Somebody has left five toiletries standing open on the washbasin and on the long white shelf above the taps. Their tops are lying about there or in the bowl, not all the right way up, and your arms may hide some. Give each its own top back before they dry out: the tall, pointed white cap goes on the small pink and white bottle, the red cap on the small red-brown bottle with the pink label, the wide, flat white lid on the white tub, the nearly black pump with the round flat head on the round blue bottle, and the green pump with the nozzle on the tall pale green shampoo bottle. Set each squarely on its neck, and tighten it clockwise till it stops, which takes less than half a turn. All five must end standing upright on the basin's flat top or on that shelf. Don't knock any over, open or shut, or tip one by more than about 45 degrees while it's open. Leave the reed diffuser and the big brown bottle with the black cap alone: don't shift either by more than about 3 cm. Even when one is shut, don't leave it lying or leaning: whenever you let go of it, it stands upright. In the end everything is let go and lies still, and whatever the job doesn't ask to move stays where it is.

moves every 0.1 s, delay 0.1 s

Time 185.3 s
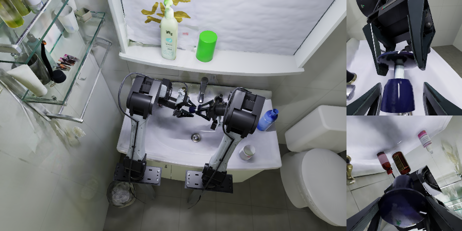C561 R535712376413544524457458420056 L533715375593526474473500404054

R505494485494498501490
R514491481493497500490 L501500501
R523491476492496498490 L501500503500499500500
R534490470494492491490 L510501501500500502500
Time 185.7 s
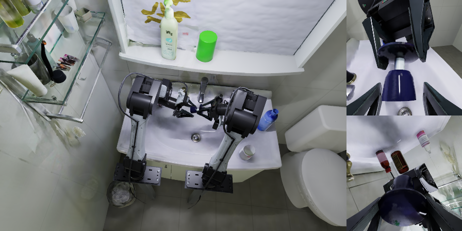C561 R540710375413544523458460419056 L533715375593526474473501404054

R539490463496487485490 L519503498500501503500
R543485454500479476490 L539504489500504505500
R545481449503473470490 L557505480501507508500
R544476445506468466490 L569506481503506509510
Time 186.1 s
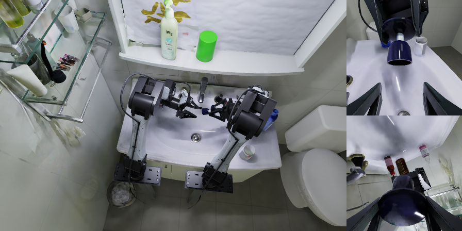C561 R555707370421559517461474411056 L541716371591527469468497405054

R543471444508465464490 L572505488505502509510
R541470446508462465490 L572505501506495507514
R539473449507461466490 L574505511507490505509
R537477454505459469490 L576507520507486501513
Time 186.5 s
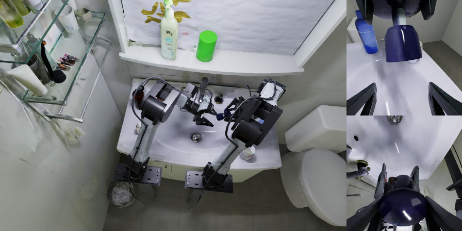C561 R567700362440579509483499402055 L561717364587533463462496408070

R535478458505457471490 L578508523506484499509
R533479465505455473490 L577508527505480494513
R531479470505453474490 L577504529505478491508
R528480476505450476490 L575503531504474486508
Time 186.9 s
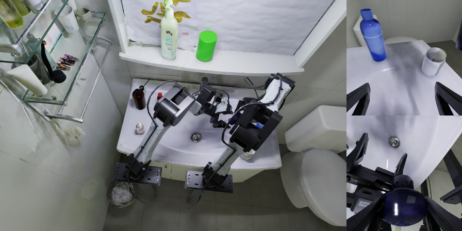C561 R578695355461592501524511404055 L583721366589535471470499405087

R526481481505447477490 L575502532502471482500
R522483488504442478490 L572504526501470480500
R520484494503439478490 L569506520499470478500
R518484501503437479490 L557502513499475479500
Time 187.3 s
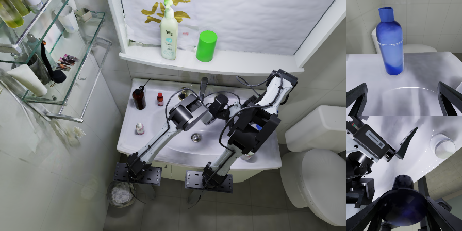C561 R584692352480598495569511429055 L604729371596526490489501401092

R519484505502436479490 L545497509500479481500
R519483508501435480490 L526489511501484485500
R519482511500435480490 L514484514502487488500
R519481513499435480490 L507482515502489490500
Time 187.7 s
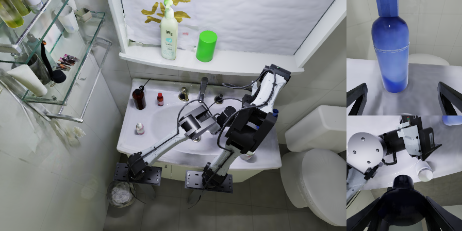C561 R587691355497600493599502484055 L617734369599516502502499400092

R519480514498435479490 L505485512502492492500
R518479515496437479490 L503489511502493493500
R518479516495438479490 L503491509502494494500
R515480514493445481490 L503491509503494494500
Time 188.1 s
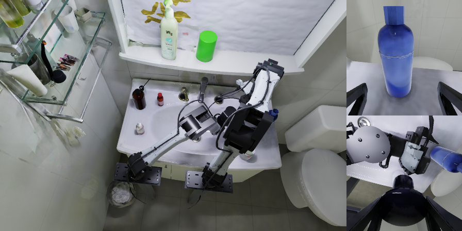C561 R591689361515599498584488553055 L618732371599512506506500400092

R513481513493451482490 L502493508502495495500
R510481508495464485490 L501495505502496496500
R508483505497474487490 L501496502501498498500
R507484500499485490490 L501498500
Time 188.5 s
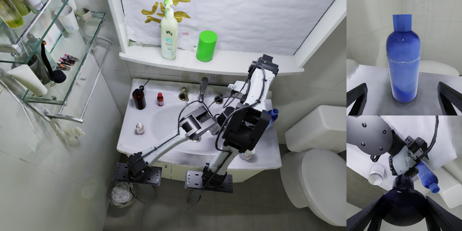C561 R593687365524597502556485582055 L618731374599509510510501401092

R506485497499492491490 L501499498
R505487495500497493490 L501500498
R504488494500499494490 L501500497
R504488494500500494490 L501500497
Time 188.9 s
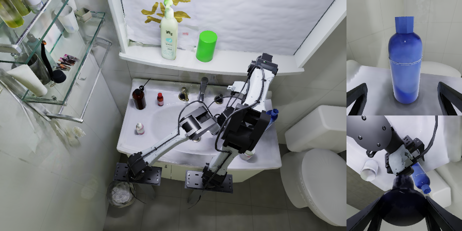C561 R593686367526596504546484587055 L618730374599508511511502401092

R504488494500501494490 L501500498
R503490494500501495490 L501500498
R501494496500501497490
R501498497
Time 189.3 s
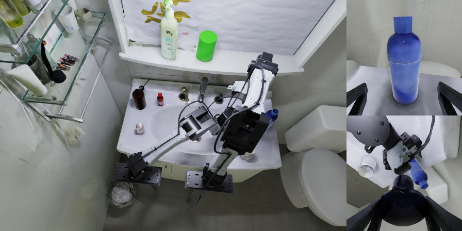C561 R594683366531595505545481587055 L618730373599508511511502401092

R500502498
R499503499
R499503499
R499503499
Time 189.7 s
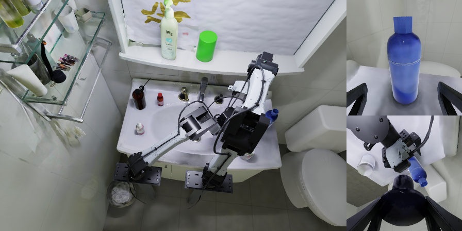C561 R595683365532595505545480587055 L618730373599508511511502401092

R499503499
R499502499
R499502499
hold
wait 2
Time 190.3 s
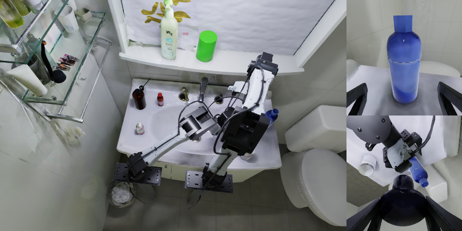C561 R595683365532595504545481587055 L618731373599508511511501401092

hold
L505506501499499502500
L511513502497499504500
L523516502497499504500
L530524501497499505500
